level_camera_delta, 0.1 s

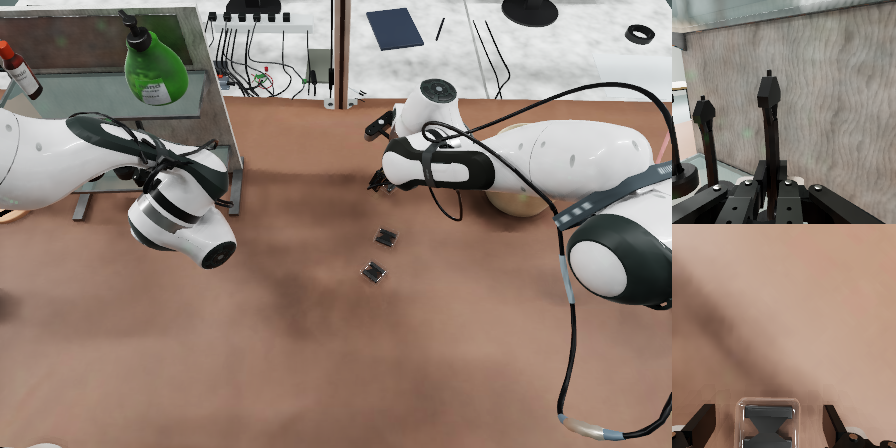R 135 874 680, -17 97 17, 69 0 72, 88. L -400 701 628, -56 11 82, 82 0 57, 12. Camera 887, 0 85 53, 100 -1 0

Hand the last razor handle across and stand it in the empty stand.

R500500500500500500499 L499503498500500500488
